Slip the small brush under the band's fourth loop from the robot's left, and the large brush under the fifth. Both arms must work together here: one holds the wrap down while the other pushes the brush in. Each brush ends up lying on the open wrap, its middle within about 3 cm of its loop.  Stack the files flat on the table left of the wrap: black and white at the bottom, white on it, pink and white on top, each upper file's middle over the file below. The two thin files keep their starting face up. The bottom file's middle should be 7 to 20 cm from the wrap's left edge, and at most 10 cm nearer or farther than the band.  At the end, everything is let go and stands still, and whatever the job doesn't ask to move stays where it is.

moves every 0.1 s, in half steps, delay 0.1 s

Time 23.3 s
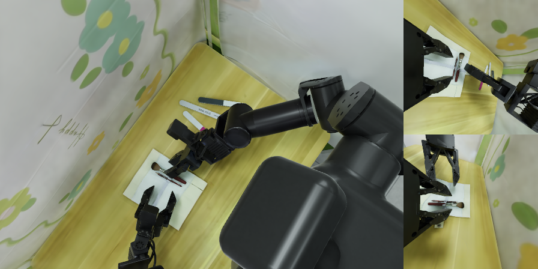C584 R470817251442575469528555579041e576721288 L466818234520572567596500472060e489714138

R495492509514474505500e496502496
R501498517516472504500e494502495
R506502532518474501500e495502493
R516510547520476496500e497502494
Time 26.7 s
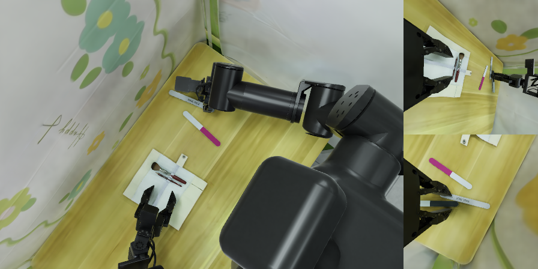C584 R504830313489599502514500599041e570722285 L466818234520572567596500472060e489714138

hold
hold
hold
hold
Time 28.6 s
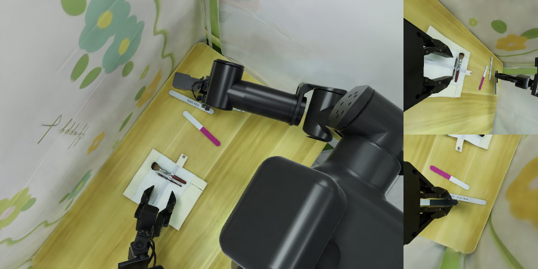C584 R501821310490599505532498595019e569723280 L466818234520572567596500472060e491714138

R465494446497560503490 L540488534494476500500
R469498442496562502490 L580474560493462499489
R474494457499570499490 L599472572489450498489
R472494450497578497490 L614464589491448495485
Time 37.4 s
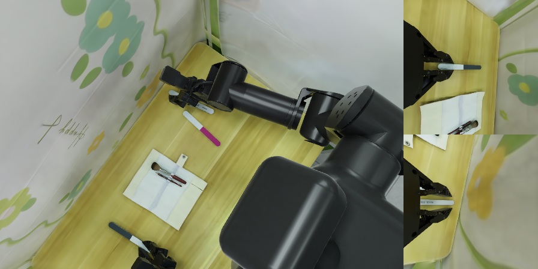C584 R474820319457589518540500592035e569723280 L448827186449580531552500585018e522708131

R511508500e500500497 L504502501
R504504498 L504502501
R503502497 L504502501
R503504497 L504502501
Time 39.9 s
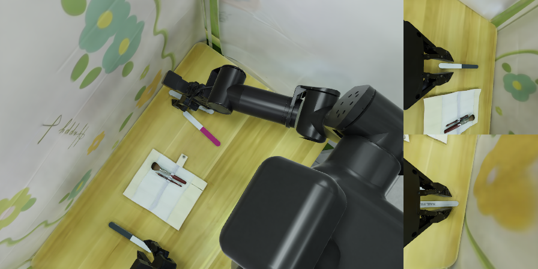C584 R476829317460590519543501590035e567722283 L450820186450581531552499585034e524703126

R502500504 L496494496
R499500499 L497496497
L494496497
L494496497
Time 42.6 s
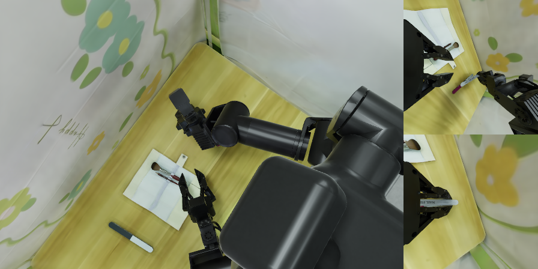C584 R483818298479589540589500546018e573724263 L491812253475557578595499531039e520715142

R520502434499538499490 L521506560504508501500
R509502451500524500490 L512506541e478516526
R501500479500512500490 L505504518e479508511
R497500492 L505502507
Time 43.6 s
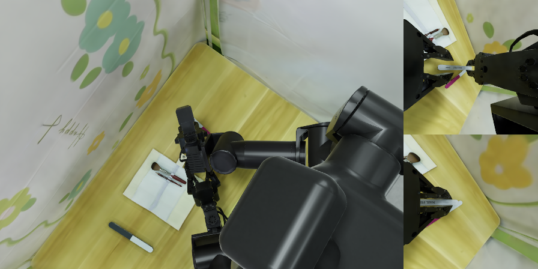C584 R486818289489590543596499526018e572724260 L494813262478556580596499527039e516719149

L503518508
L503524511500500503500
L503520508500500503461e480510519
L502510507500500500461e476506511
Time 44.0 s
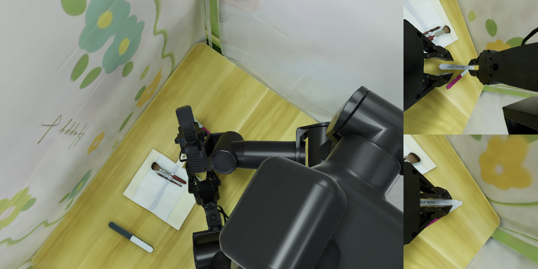C584 R486818289489590543596499526018e572724260 L494818263477556580596500528029e515720152

L499502504500502500471
L500500503500502500482
L501500501500502500482
L500500503500502500482
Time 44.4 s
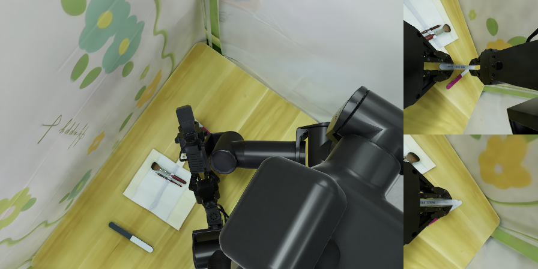C584 R486818289489589543597499526018e572724260 L494818263477556580596500527018e513721153

hold
hold
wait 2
R499500499500500500518
R499500499500500500518
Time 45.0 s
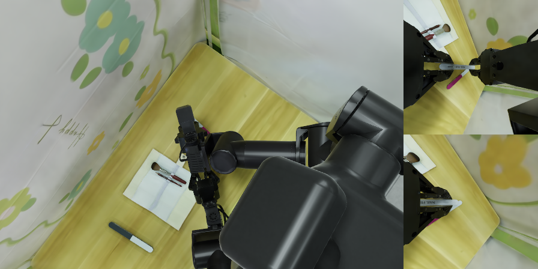C584 R486818289489589543597499526019e572724261 L494818263478556580596500527018e513721153

R500492497500500500516
R503486503501500501506e509502535
R506472505499496499500e518502554 L492498482500494500490
R504458517498488496500 L484494467500490500490e489492474
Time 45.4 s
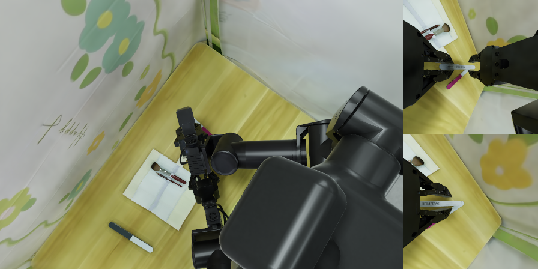C584 R487817286489590541596500526034e573724264 L494818263478556580596500527018e513721152

R496456537491478495500 L463490428500482500490e491482448
R502466554486470492500 L449484402499476501490
R503474565491476495500e509488590 L438492378497470500490
R498482552496486496500e500488568 L440496374499470499490
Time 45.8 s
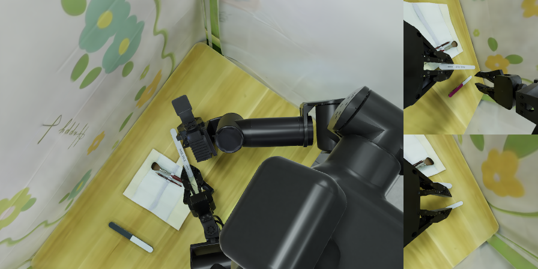C584 R488810292487595530590499544034e577723277 L484815247464555576590499543018e513717143

R498492528500492497500 L437502371497470500490
R498496517 L437504371497468500490
R502498510 L437506371497468500490
R502498507 L437508368497468500490
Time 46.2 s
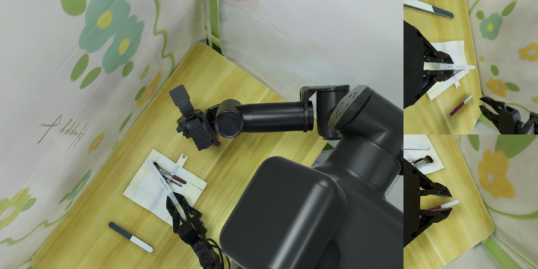C584 R487809295487595528588498547034e577722283 L470814224449555566578499562018e515712134

R500498508 L435510370497468500490
R500500508 L437512371497468500490
R502500507 L440522377497470500490
R502500507e499496516 L441530381497472500490
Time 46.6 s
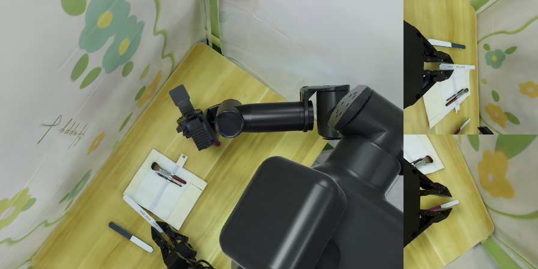C584 R487809295487595529588498547034e577722284 L457816199435555553563499578018e516710132

R502500504e498496517 L455538410497478500490
L465538438497484500490e506526541
L479530473499492501490
L488522486
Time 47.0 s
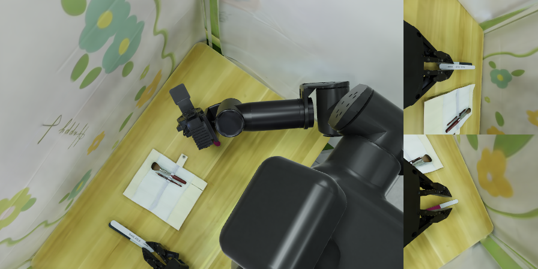C584 R487809296487595529588498547034e577721285 L451823186430556545554500584018e517713136

L494512497
L494504497
L494500497
L497500497
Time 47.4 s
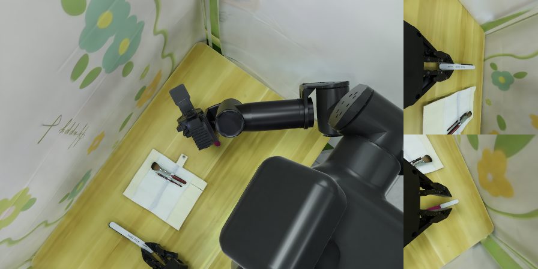C584 R487809296487595529588498547034e577721286 L451825186430555545553500584018e517715139

L497500497
hold
R494500503e496500499
R484504512501494501500e490502496
R471508522503486503500e481504491
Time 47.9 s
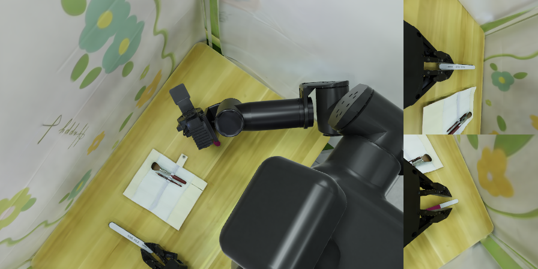C584 R487809297487595529587497549034e576722285 L450825185429555544553500585018e517715140

R467514530501482501500e475504488
R471520528499482499500e468504487
R481526523493480496500e464504486
R496534513488480492500e463504485
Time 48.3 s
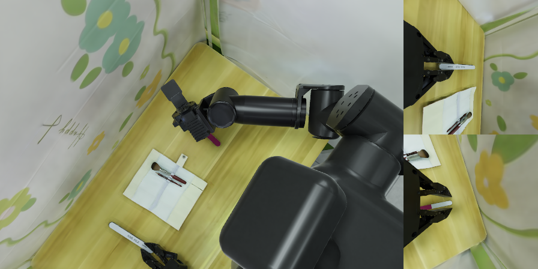C584 R482814302483595526578497562034e571722283 L450825185429555544553500585018e517715140

R511538502484482488500e463502485
R521538486481484488500e465502484
R525532479481488488500e471500487
R526524475483492489500e477500490
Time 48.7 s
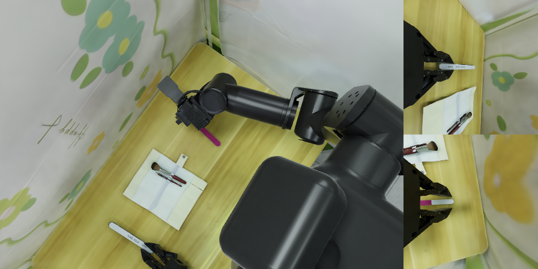C584 R486821300490599513570498572034e565723281 L450825185429555544553500585018e517715140

R513512482488496495500e486500492
R504504493e494500497
R498500496
hold
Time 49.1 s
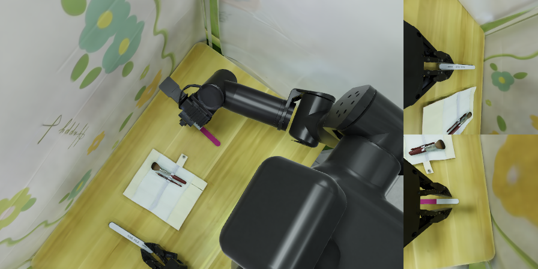C584 R488823298492599508569500573034e563723280 L450825185429555544553500585018e517715140

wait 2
R498508496 L500500500500500500504
R500516494
R501528496 L500500500500500500517
R500534494e491494527 L500500500500500500517
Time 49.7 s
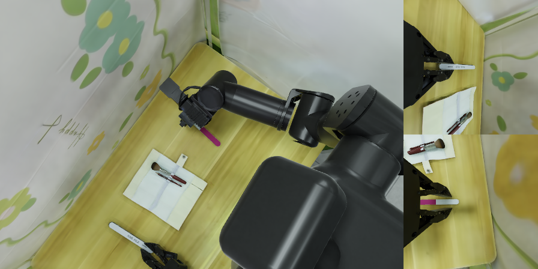C584 R488826297492599508569500573034e562722281 L450825185429555544553500585021e517714139

R500526494e491492530 L500490500500500500513
R504518504 L500480500500500500505
R499508501 L503464497
L504454496
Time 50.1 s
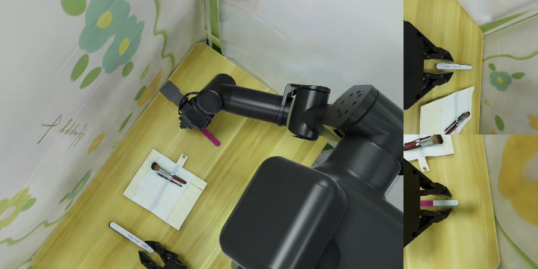C584 R488830297492599508569500573034e561721284 L449821186429555544553500585033e517712136

Re498496517 L506462497
Re499494521 L507478495
R505502507 L506492497
L503498497
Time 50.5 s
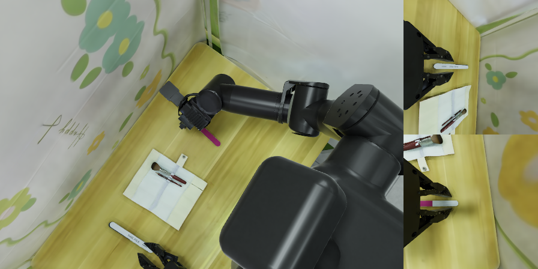C584 R488830297492599508568500573034e561721286 L450816186429555544553500585034e518708130

hold
hold
hold
hold
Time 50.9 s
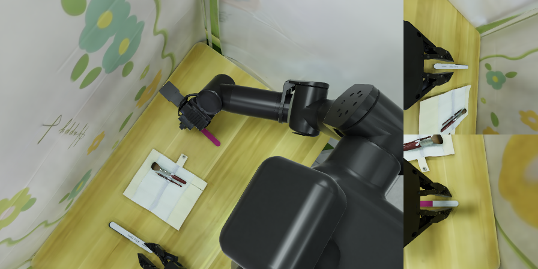C584 R488830296492599507568500573034e561721286 L450816186429555544553500585034e518708129

hold
hold
L509500514499504499500
R500502500 L517498529497508497500
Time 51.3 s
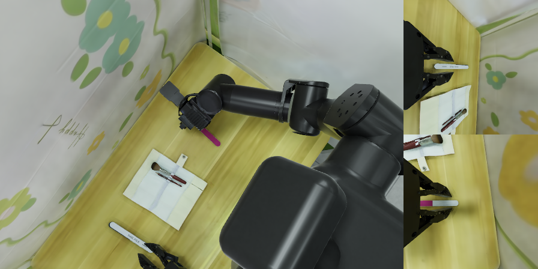C584 R488830296492599508568500573034e561721286 L450816186430556544554501584034e518707128

R500504500499500499465 L540496566493518493500
R500504500499500499465e496494516 L556494595490528491500
R500500500500500500475 L500500500500500500500
R500500500500500500482 L500500500500500500500
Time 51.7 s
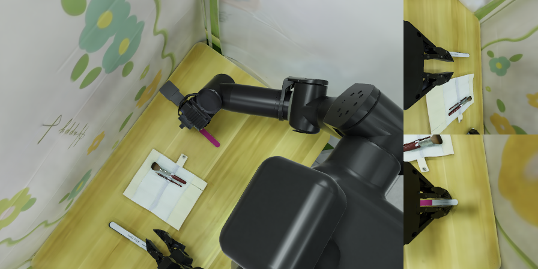C584 R487830296492599507569501573019e561720287 L456815196436560549562502578034e516706126

R500500500500502500482 L516512504493506496500
R500500500500502500482 L513490531501506499500
L501500501
hold
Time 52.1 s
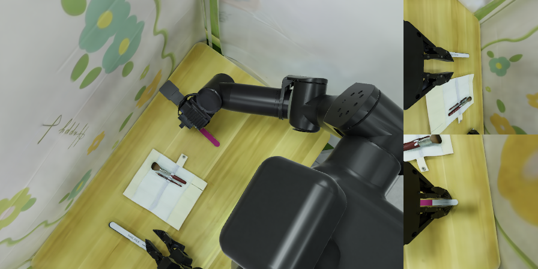C584 R487830297492599507569500572019e561720288 L457816196437561548563503578034e516705126

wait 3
R500490497 L511500515499504499500
R500482497 L517500529497508497500
R499464499499502501490 L535494568496518496500
R500452500500506500490 L549490594493528493500
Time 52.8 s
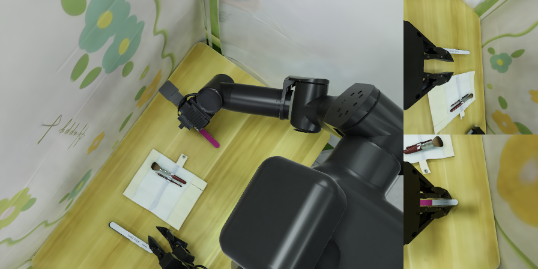C584 R487826296492599507570501572019e563721287 L462817202442565550568504573034e515706126

R498460490501524501490 L557484618494532492500
R498472479501540501490e524510474 L557484621491532492500
R498486463497550500490e520510461 L559482625491532492505
R499494466500554500490 L556480628493532493505
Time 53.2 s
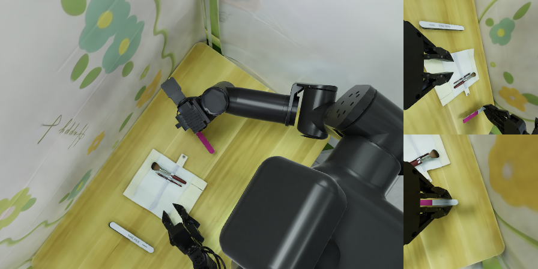C584 R487820294494599510586500552019e567722281 L475816224460573555583504556035e511708129

R497498465499546501490 L556480631493534493505
R499498469497534500490 L558480632494534492500
R499498486500520500490e503500506 L551480628494530492500e487546573
R497498494500508500490e504496528 L546484624495526493500e491544584
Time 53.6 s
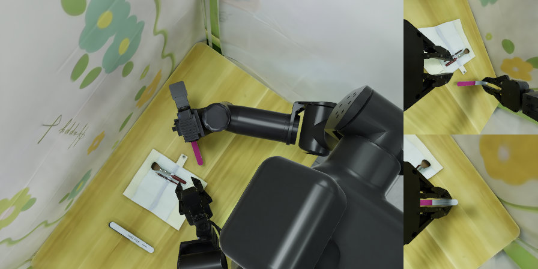C584 R486819287496600509597501526019e568724274 L489815246478580556594501534039e507715139

R502500507 L531490605498516496500
R497500506 L516502580501508499500
L506508544
Re503496527 L502506521
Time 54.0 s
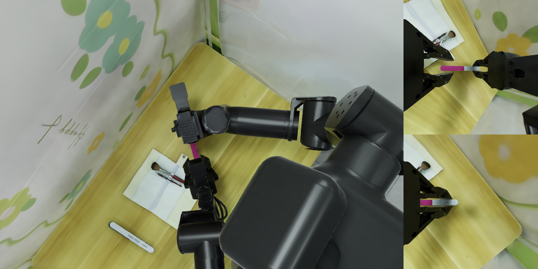C584 R486819288497599510596500527019e568723278 L494814262485580557596499527039e506721150

Re503496527 L499502507
R502500507 L499500504
hold
R501500496
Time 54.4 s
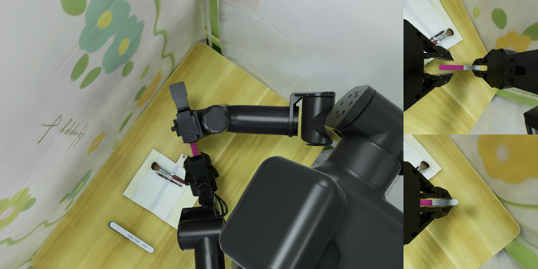C584 R486819289497599511596500527019e568723280 L493815263485580557596499527039e506721151

hold
hold
hold
hold
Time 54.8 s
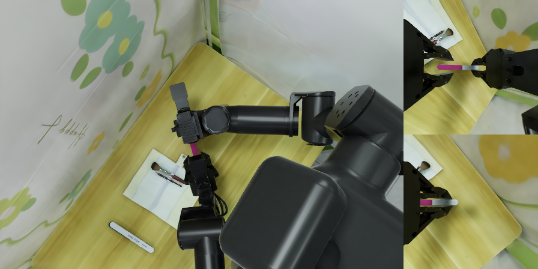C584 R486819288497599511596500527019e568723280 L493814263485580558596499527039e506721152

L501506501
L501512501499500501500
L504518501
L503522503499498501500
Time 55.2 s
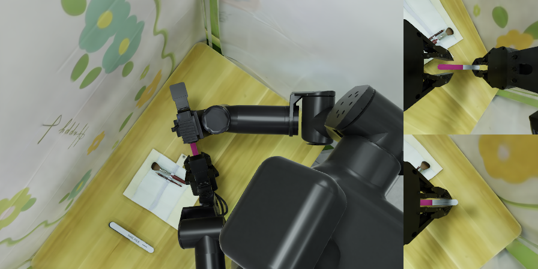C584 R486819288497599511596500527019e568723280 L494816263484581557596500527039e506721152

L500518500499498501461
L499508501500498500461
L497502500500498500470
L497500500500498500482
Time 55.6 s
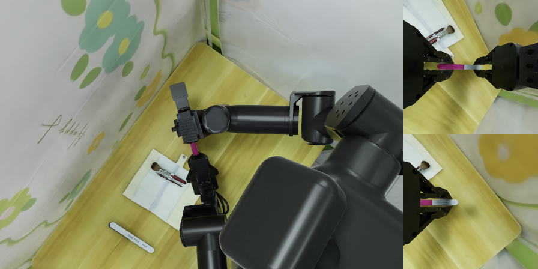C584 R486819288497599511596500527019e568723280 L494819263484581557596500527018e507722154

L499500499500500500482e490500499
L499500499500500500482e490500499
hold
hold
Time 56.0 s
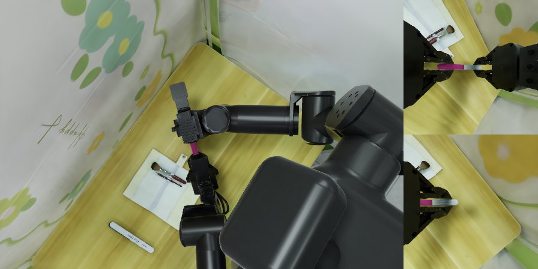C584 R486819288497599511596500527019e568723280 L494819263484581557596500528018e506722154

R500500500500498500517
R500500500500498500517
R500494500500500500515
R500488500500500500507
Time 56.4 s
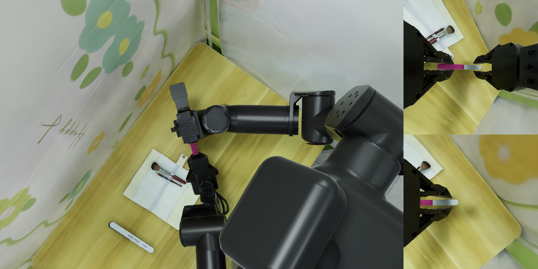C584 R486819288497599511596500527033e568723281 L494819263483581557596500528018e506722153

R503472500e511494526 L491496486500496500490
R506462500e517494532 L482492470500492500490
R502468504 L462488432500482500490
R499482501 L448486403499474499490
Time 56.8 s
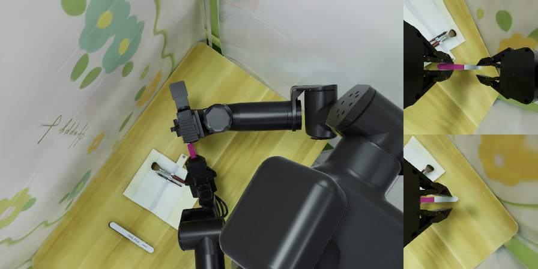C584 R486813287497599510596501527035e570722284 L490817258480580556594500534018e507720148

R501494501 L440492379497470500490
R504498501 L438496375499470499490
R504500501e501494520 L439502371499470499490
R504502501e501494523 L435504370497468500490
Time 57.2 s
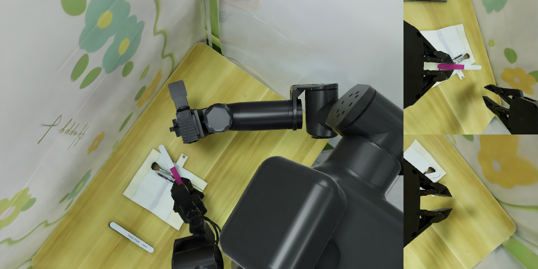C584 R486812287497599510596501527035e570722285 L476815235468580551585500553018e509713135

R502500507 L439504371497468500490
L438504372497468500490
L438506372497470500490
L437510371496470499490
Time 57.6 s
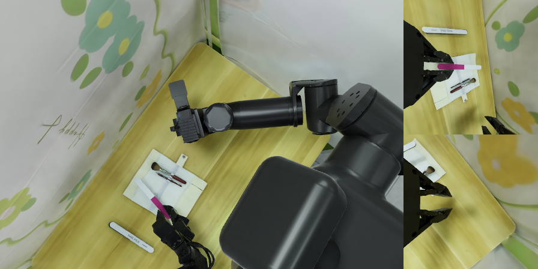C584 R486812288497599511596500528035e570721287 L464815215459580544572500569018e512706126

Re498494520 L441520375497470497490
Re498494523 L441526381499470499490
R499500504 L456534406497478500490
L470538435497484500490
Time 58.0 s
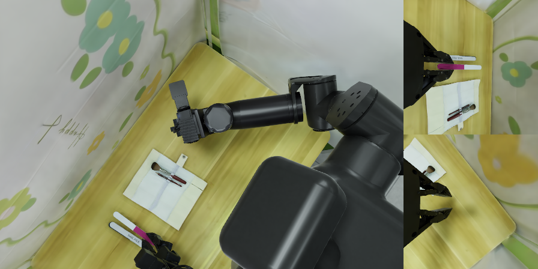C584 R486812288497599511596500528035e570721289 L451820190451581533556500583018e514702122

L487530469500492500490
L491520492
L497510500
Re498494517 L500506503
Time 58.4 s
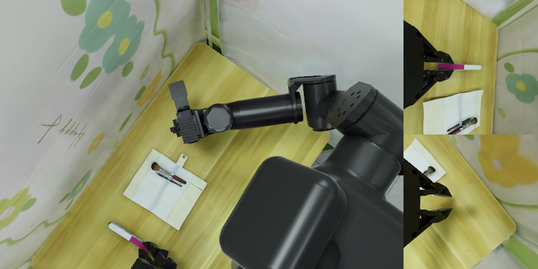C584 R486812287497599510596500528035e570720290 L449824186449581531553501585018e514704124

Re499494516
R500498503
hold
hold
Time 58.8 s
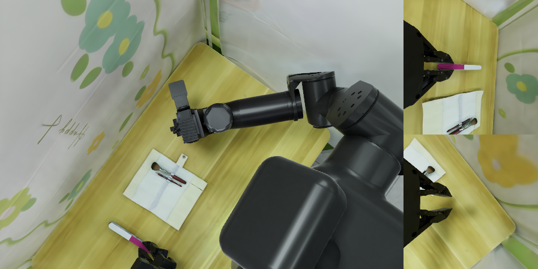C584 R486812288497599511596500528035e570720291 L449824186449581531553500585018e514704124

hold
hold
L500500500500500500504
hold
